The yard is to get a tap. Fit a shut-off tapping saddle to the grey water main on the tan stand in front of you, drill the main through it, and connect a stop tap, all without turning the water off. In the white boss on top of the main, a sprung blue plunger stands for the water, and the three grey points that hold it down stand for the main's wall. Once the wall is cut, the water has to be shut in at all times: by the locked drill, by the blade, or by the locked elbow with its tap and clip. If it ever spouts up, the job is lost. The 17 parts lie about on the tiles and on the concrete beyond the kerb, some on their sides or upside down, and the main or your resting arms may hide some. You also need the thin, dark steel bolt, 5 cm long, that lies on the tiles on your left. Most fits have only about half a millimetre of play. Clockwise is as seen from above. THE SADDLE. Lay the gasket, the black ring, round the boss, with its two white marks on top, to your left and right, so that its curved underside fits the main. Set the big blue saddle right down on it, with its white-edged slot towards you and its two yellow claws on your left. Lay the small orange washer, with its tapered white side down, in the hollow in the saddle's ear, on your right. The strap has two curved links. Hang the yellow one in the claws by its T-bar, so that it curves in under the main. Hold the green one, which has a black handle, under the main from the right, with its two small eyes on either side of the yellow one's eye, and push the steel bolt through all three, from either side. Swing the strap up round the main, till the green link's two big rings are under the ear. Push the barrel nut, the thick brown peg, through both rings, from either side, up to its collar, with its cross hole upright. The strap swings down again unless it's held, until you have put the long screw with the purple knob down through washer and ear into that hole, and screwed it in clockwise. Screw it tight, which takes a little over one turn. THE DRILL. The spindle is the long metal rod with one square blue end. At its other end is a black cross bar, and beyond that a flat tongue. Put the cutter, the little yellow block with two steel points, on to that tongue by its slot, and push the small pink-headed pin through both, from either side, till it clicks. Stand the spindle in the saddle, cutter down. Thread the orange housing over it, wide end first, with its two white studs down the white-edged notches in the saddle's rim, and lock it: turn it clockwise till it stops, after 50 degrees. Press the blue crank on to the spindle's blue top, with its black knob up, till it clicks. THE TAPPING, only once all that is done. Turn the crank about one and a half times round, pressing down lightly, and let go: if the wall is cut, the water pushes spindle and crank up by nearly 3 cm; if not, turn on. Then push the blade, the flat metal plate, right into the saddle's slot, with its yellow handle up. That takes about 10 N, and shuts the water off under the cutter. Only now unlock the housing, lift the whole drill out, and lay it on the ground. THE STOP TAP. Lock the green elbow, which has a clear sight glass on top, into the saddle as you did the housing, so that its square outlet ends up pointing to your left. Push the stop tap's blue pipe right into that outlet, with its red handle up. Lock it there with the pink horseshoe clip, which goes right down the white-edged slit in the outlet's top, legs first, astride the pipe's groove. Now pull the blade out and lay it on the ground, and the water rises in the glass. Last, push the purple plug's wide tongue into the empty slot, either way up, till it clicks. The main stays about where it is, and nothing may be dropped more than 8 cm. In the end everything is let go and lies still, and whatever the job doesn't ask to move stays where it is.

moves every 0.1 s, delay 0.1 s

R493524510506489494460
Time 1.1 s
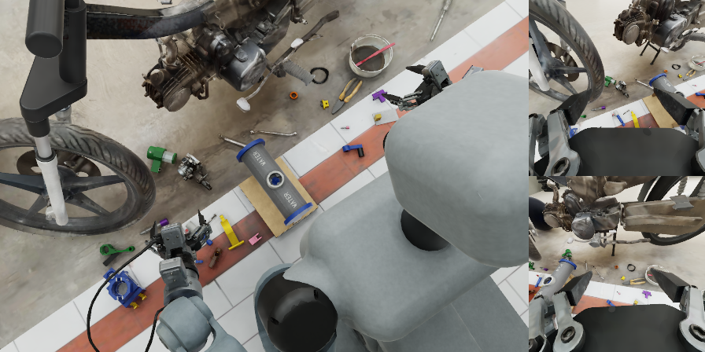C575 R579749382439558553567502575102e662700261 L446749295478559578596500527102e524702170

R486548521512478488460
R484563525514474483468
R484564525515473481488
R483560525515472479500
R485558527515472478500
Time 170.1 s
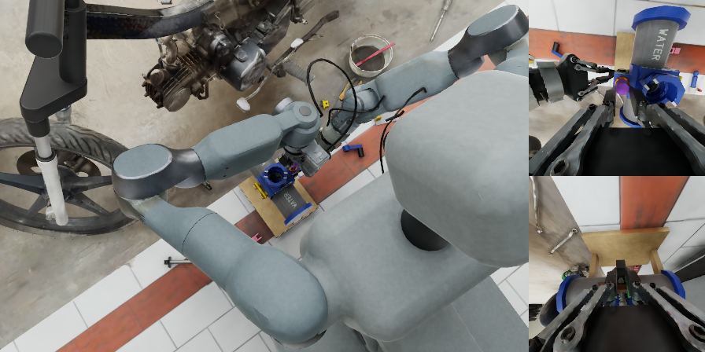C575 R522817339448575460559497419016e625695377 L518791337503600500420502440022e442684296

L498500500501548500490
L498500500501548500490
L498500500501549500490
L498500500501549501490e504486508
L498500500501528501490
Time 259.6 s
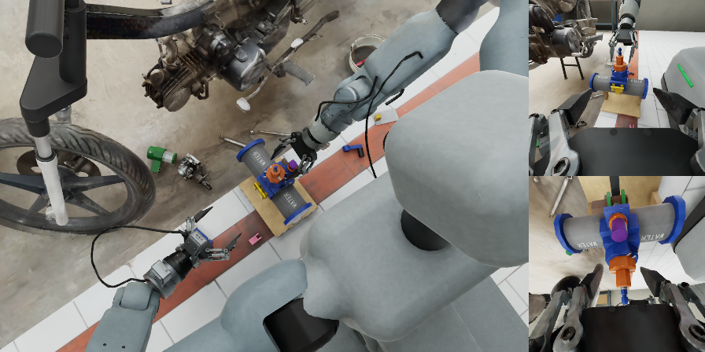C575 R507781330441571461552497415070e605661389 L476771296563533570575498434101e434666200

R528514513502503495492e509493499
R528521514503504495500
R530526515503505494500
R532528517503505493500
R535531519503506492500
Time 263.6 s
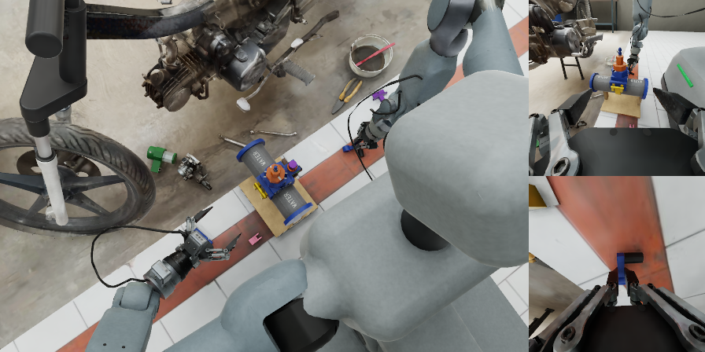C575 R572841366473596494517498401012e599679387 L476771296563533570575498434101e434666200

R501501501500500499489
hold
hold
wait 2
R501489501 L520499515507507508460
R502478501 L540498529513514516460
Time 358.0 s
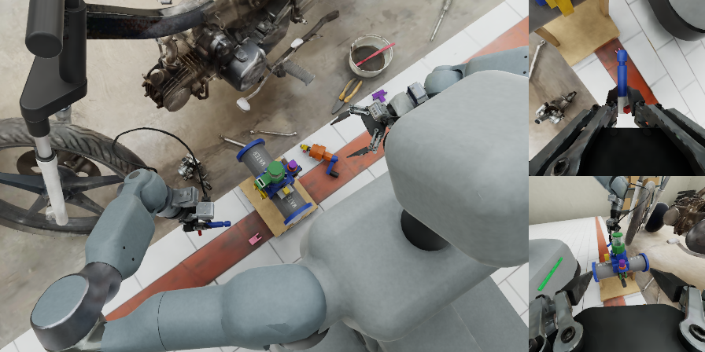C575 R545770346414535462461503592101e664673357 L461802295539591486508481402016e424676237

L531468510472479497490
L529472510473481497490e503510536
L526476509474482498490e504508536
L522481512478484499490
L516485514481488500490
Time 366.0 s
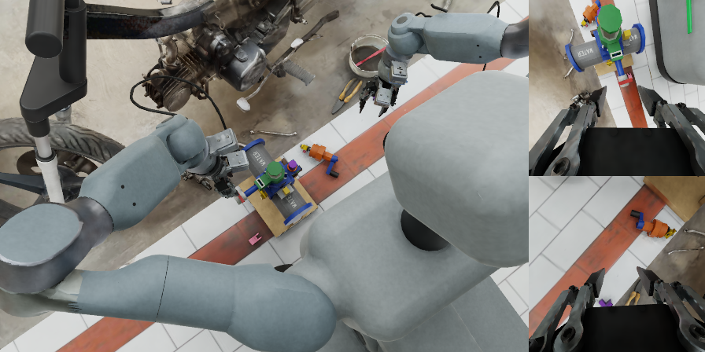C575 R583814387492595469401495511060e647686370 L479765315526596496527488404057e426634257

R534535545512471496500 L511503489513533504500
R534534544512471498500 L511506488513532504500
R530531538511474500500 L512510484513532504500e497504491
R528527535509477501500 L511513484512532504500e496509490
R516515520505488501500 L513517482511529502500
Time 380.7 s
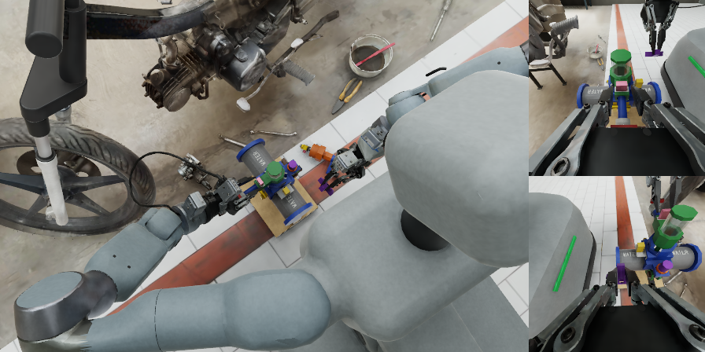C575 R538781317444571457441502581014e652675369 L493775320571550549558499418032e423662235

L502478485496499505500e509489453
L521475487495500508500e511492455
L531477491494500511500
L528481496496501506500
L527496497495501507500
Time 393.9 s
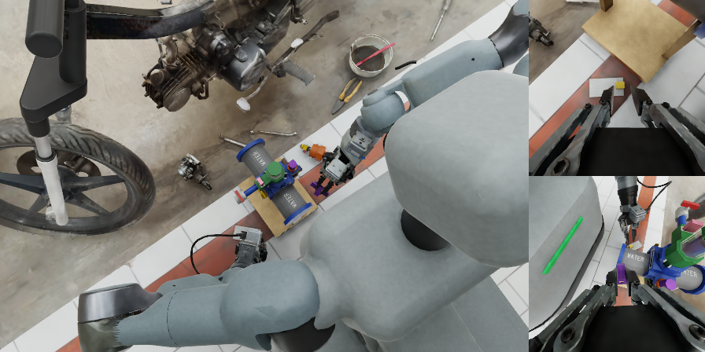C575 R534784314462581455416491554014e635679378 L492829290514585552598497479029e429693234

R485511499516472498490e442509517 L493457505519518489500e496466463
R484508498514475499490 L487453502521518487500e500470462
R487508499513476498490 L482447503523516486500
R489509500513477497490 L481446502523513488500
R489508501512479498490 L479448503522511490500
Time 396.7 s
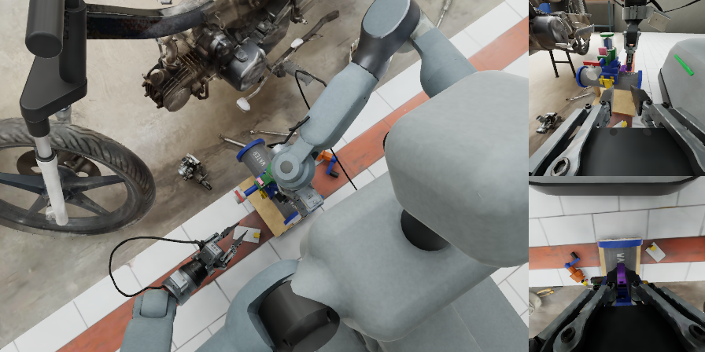C575 R516796314503600499419502441014e565684379 L484783292565530570574497432030e445685191

hold
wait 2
R499499501501499501490
R497499503501498502490
R497499503
R498500504
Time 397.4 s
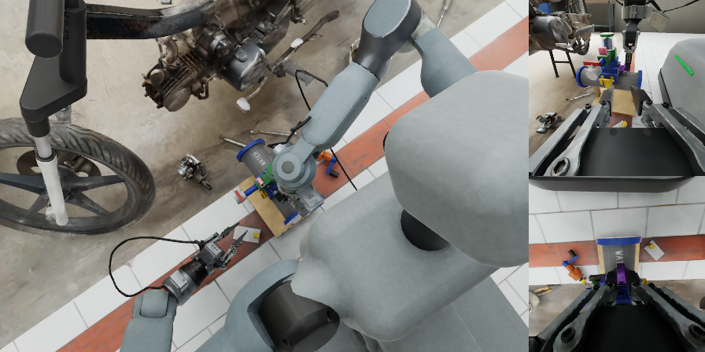C575 R515796314501600500420501440014e565684380 L484783292565530570574497432030e445685191

R499500503e504506500
R499500503e504506500
hold
hold
R498500502
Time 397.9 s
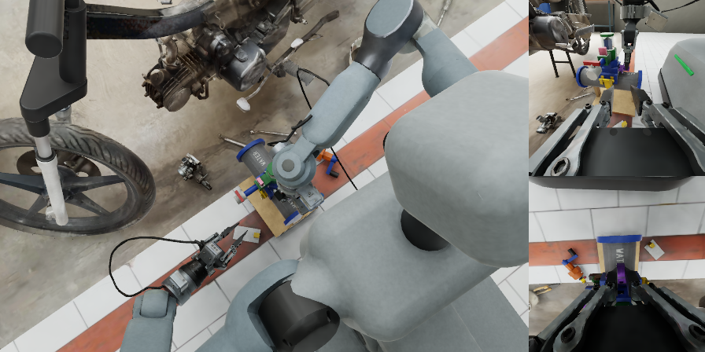C575 R515796315501600500420500440014e567685380 L484783292565530570574497432030e445685191

R497500504
R496500505
R496500506
R495499506
R495499506
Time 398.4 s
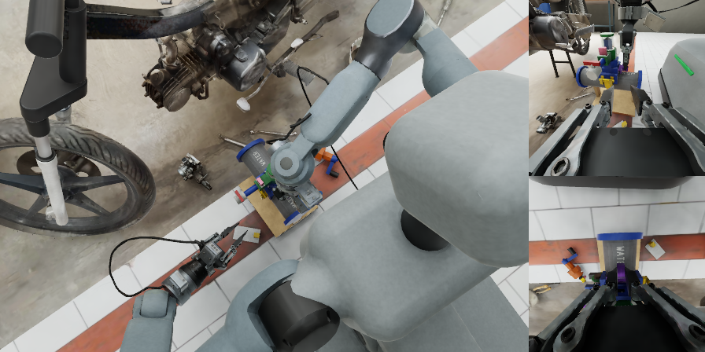C575 R515796316501600500420501440014e567685380 L484783292565530570574497432030e445685191

R494499506e503504500
R494499507e504505500
R495499505
R496499504
R496499504
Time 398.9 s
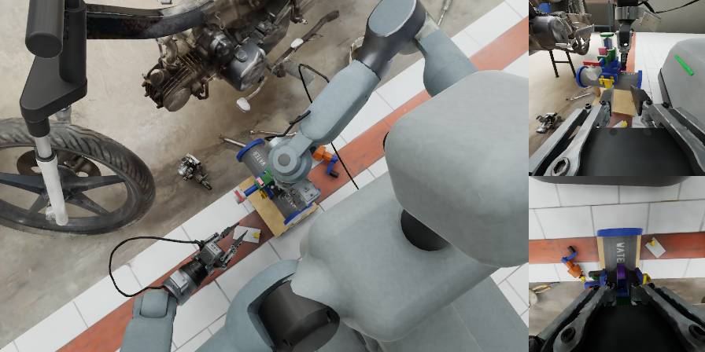C575 R514796317501600499420501440014e568686380 L484783292565530570574497432030e445685191

R496499504
R496499504
R496499504
R496499504
R496499503
R496499503
R496499503
R496499503
R496499503
R496499503
R496499504
R496499505
R495500506
R495500507
R495500507
R495500507
R495500507
R495500507
R495500507
R495500507
R495500507
R495500507
R495500507
R495500507
R495500507
R495500507
R495500507
R497500505
R498500502
R500500501500500500490
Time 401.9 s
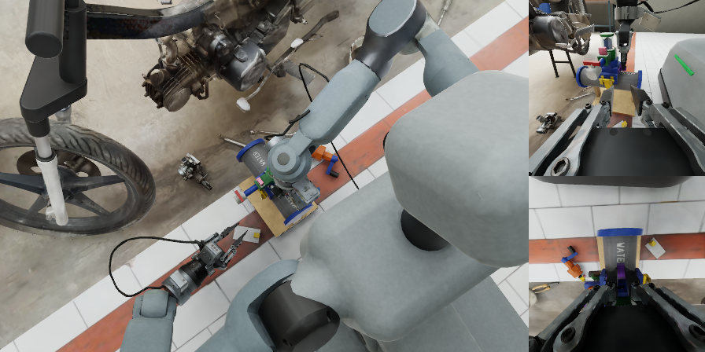C575 R514796317502600499420501440014e568686380 L484783292565530570574497432030e445685191

R501500500
R501500500500500500540
R501500500500500500540
R502500499500500500540
R502500498500500499536
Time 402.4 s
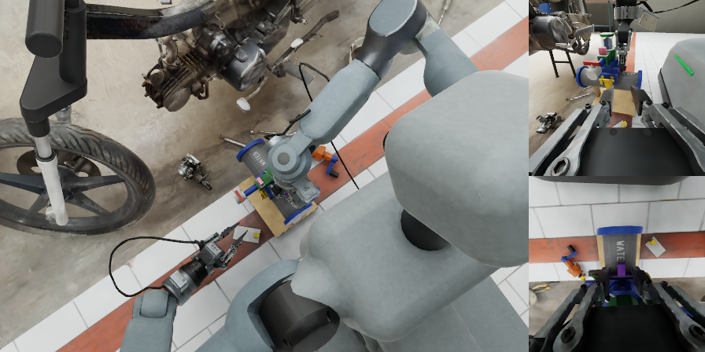C575 R513796318501600499420500440046e569686380 L484783292565530570574497432030e445685191

R502500497500500499523
R502501497499500499513
R503501497
R503501497
R503500497
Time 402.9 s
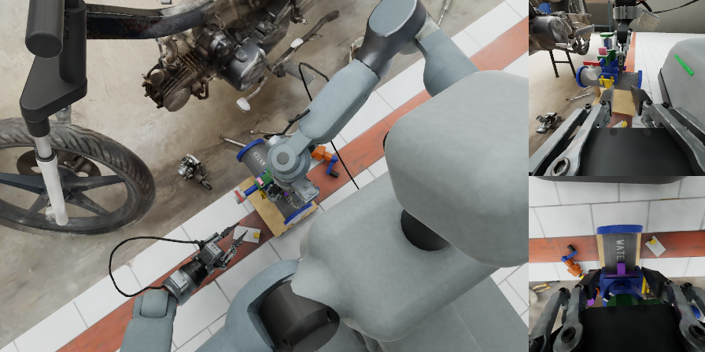C575 R513796318501600499420501440075e568686380 L484783292565530570574497432030e445685191

R503500497
R503501497
R503501497
R503501497
R503501497
R503501497
R503500497
R502500498
R502500498
R502500499
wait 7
R502492497 L497496496
R504484495 L494492493
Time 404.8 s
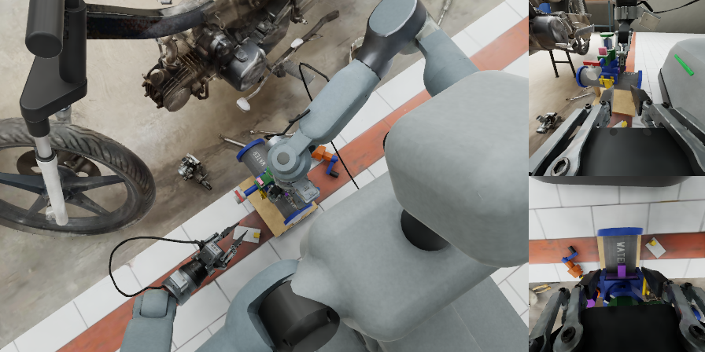C575 R514796318502600499420501440076e569686380 L484783291565530570574497432030e445684191

R505478495500499502500 L492490492
R506477496 L493490493e502491494
R511473499496500506525 L494490492500501500540e506494491
R515469503493500510525 L492490493500500500540
R512480505496500507518 L495493496500500500540
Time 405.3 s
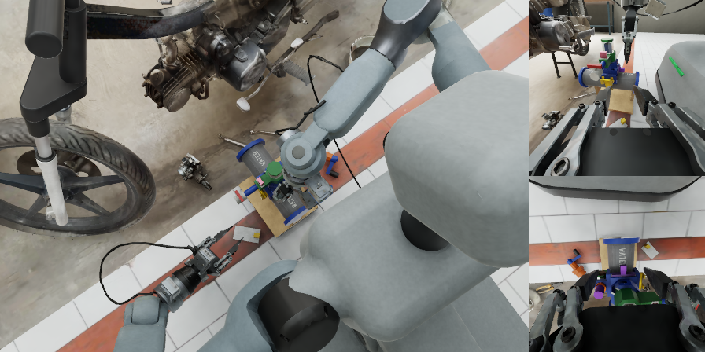C575 R519785316496600495420494440089e576681384 L480779288565530569573497432049e445680189

R510482502496499507505 L497494496500500500540e506498492
R510480503494499509500 L497493496501500500530e509500490
R513479506494500508500 L495493497501499500518
R507487502497500505500 L497495498500500500506
R505490502498500504500 L498496498e509503492
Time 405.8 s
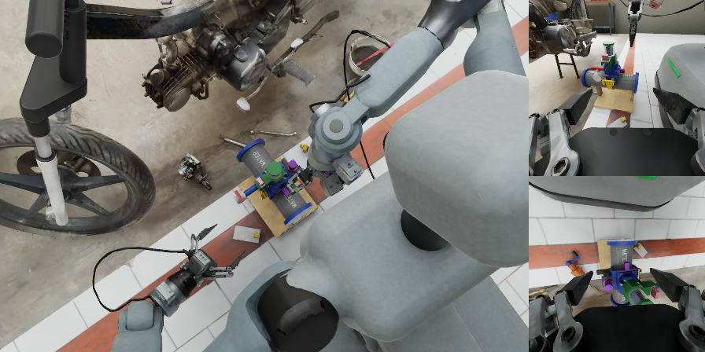C575 R525776318484598486422479441101e599674388 L478776285565530570574497432100e447678186

R505489502497500504500 L498496498e514508488
R506490504498500504500 L497496499
R504492503498500504500 L498497499
R504493502498500503500 L499497499e513508490
R503494502 L499497499e518512488
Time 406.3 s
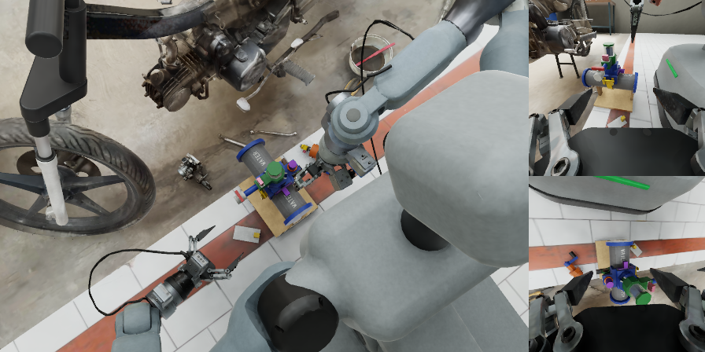C575 R527771319478596481424471442101e610672388 L478775284566530569573497432101e451679183

R503495502499499502500 L497496501
R503495502499499503500 L498497501
R503495503499500503500 L499497500e516512491
R502496500 L500498499e522517489
R500498501 L498498502
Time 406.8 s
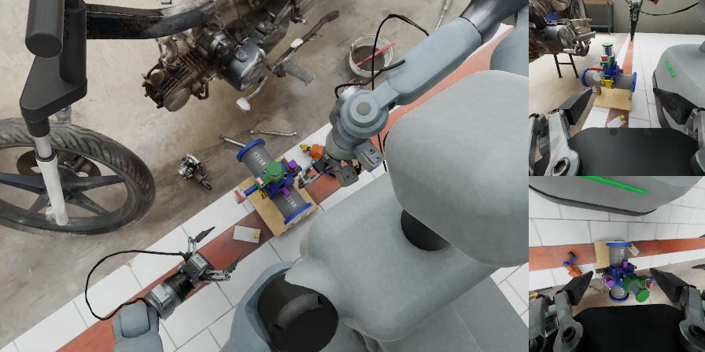C575 R529769320474594479425467443101e617670387 L477774283566530569573497432101e457684179

L498498502
hold
hold
hold
hold
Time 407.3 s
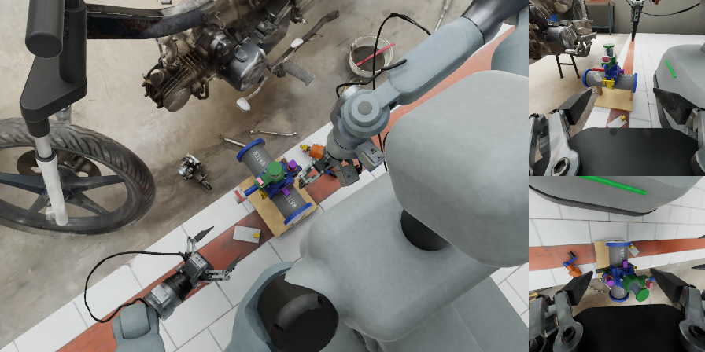C575 R529768320474594479425466443101e618670387 L477774284565530569573497432101e460686178

hold
hold
hold
hold
hold
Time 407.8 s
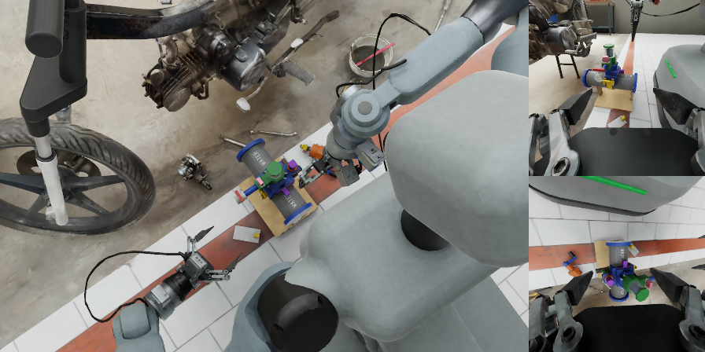C575 R529768320474594479425466443101e618669387 L477774284565530569573497432101e460686178

hold
hold
hold
hold
hold
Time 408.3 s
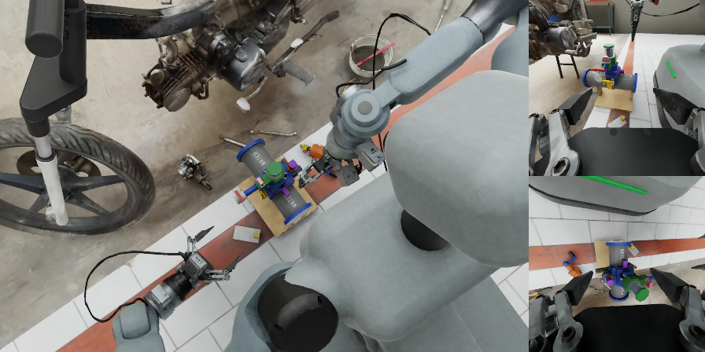C575 R529768320474594479425466443101e618669387 L477774284565530569573497432101e460686178

done
